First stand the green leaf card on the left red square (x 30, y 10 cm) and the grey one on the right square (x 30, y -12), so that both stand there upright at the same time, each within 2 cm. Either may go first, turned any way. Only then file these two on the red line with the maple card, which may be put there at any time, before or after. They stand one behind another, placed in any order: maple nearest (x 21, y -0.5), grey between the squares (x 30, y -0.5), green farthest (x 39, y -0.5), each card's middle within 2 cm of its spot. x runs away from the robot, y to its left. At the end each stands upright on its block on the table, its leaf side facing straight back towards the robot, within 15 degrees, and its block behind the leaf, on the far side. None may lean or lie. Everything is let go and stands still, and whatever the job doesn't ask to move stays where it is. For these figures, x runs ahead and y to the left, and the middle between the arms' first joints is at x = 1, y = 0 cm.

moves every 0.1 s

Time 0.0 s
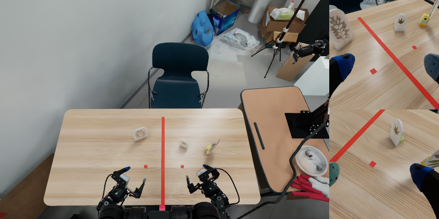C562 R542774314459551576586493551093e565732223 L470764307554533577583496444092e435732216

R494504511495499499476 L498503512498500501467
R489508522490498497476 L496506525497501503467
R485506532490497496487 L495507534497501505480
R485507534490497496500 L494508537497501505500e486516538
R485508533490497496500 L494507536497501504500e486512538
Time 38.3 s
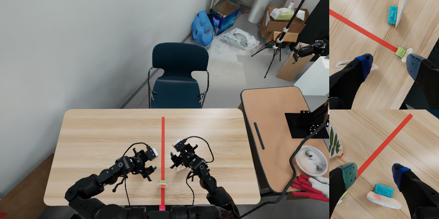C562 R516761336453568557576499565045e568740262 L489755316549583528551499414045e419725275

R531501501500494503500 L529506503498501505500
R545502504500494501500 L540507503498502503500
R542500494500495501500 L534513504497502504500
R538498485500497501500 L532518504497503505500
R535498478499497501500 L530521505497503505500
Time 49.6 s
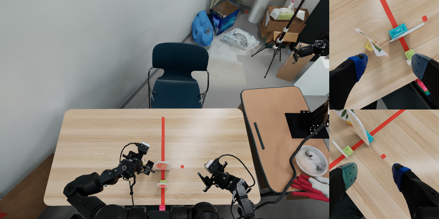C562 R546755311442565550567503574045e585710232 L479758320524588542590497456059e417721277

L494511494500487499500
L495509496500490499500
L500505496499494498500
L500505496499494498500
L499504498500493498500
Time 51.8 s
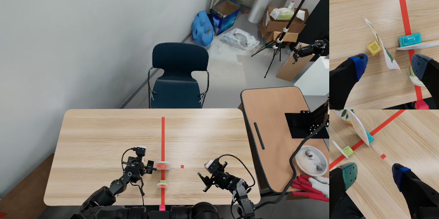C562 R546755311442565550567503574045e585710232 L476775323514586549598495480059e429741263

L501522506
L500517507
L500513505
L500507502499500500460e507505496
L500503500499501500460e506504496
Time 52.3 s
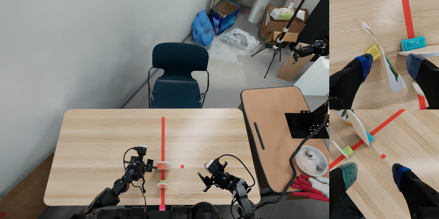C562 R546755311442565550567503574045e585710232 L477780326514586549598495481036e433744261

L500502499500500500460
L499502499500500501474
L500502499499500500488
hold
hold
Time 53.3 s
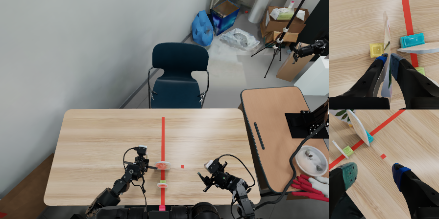C562 R546755311442565550567503574045e585710232 L477779325514588546598494481002e433745261

L500485504e503501502
L499492504e503502498
L499497502
hold
L499497501
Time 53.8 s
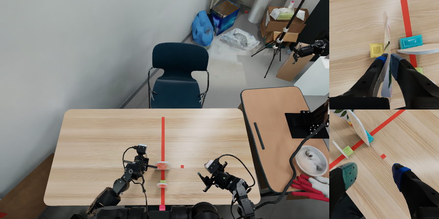C562 R546755311442565550567503574045e585710232 L477777325514587547598494481002e434745262

L499497502
L499498502
hold
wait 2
L503499503501505501499
L506499505501510501499
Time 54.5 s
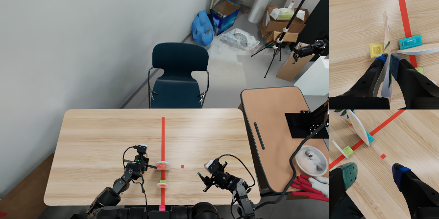C562 R546755311442565550567503574045e585710232 L478776326516586548597495476002e434745262

L509499508500515501499
L510499511500518501499
L510498513501519502499
L509499513501518502499
L511499512500518501499
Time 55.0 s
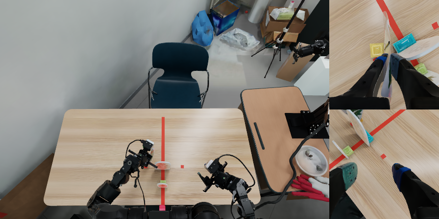C562 R546755311442565550567503574045e585710232 L483775331529586541584497446002e434742269

L511500511500519501499e499490521
L513499511501519501499e500489521
L512499511501519502499
L512500510500519501499
L515499510500519500499
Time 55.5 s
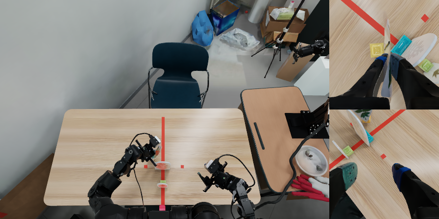C562 R546755311442565550567503574045e585710232 L489774335541587530560499420002e435738279

L514500509501519501499
L514499509501519501499
L515500508500519500499
L516500509500518500499
L515503508500518501499
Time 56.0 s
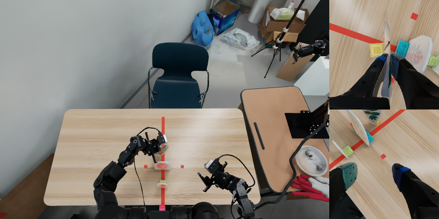C562 R546755311442565550567503574045e585710232 L497774339548586515529501404002e440733288

L515505508500518500499e508476525
L511508506500514500499e500466527
L502512507501510503499
L497514506501505503499
L494514505501501503499
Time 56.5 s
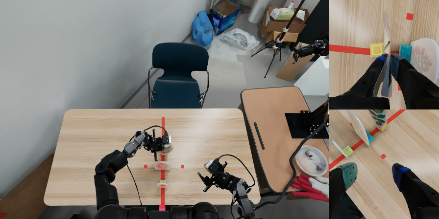C562 R546755311442565550567503574045e585710232 L501779341550586507510502401002e442722297

L499510502
L500507500
L499504500499500501540
L499502501499500501540
L500500502500500500534
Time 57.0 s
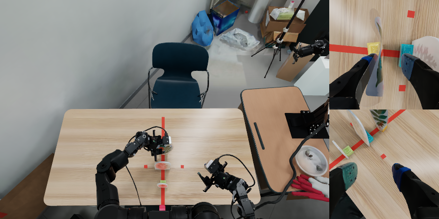C562 R546755311442565550567503574045e585710232 L501781341550586506509501400037e443721298

L500499502501499500514
hold
hold
hold
hold
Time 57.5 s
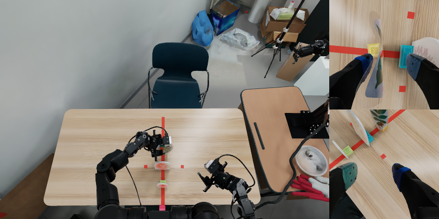C562 R546755311442565550567503574045e585710232 L501781341550586506509502400045e442721298

L496492501
L492484500
L487475501
L485469500
L485465501
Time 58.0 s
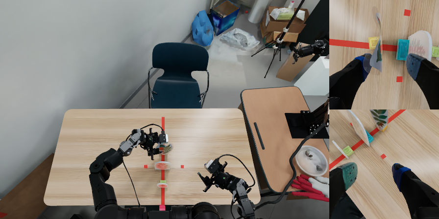C562 R546755311442565550567503574045e585710232 L496771341550587506510501400045e437717297

L484464500
L490478501
L497491501
hold
hold
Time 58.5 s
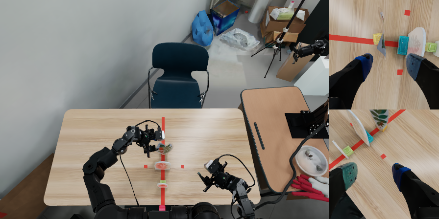C562 R546755311442565550567503574045e585710232 L493763341550586507511502401045e432713296

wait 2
L492490499500499498500
L483481499500497497500
L469476501501490496500
L465473501501485494500
L471482500501487495500e476505477
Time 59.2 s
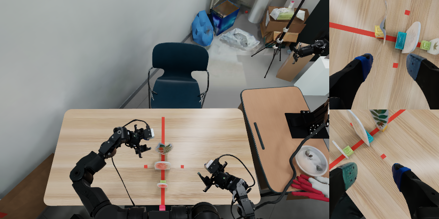C562 R546755311442565550567503574045e585710232 L481755340554583514524501403045e422710290

L483490500502492497500e487509484
L492497497500495497500
L491498498500496498500
L491497500500495499500
L492497500500495499500
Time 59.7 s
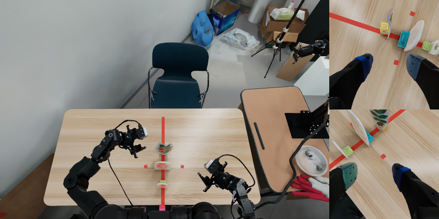C562 R546755311442565550567503574045e585710232 L477752340555581520532501405045e418712285

L493498499500496498500
L492498500500496498500
L495499500
L498499500
hold
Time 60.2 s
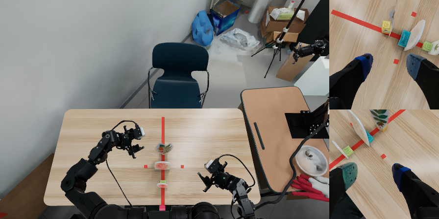C562 R546755311442565550567503574045e585710232 L474751339556580522536501407045e416712283

hold
hold
hold
hold
hold
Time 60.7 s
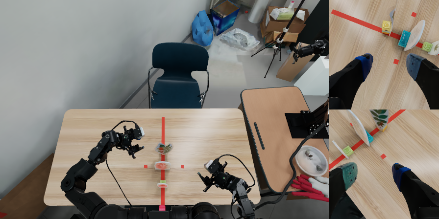C562 R546755311442565550567503574045e585710232 L474751339556580522536501407045e416712282

hold
hold
hold
hold
hold
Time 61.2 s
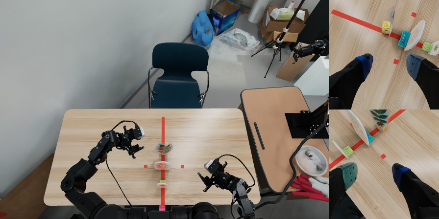C562 R546755311442565550567503574045e585710232 L474751339556580522536501407045e416712282

hold
hold
hold
hold
hold
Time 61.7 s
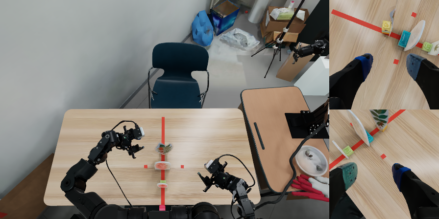C562 R546755311442565550567503574045e585710232 L474751339556580522536501407045e416712282

done
